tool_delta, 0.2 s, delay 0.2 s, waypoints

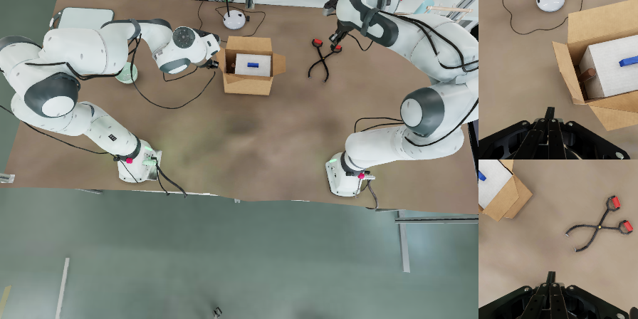R 413 876 740, -3 100 -3, 73 4 68, 0. L -137 970 704, 11 92 37, 96 0 -30, 0. Camera 1201, 1 97 26, 100 -1 0

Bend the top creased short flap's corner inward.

R520486520510504543501 L528548514500499496499
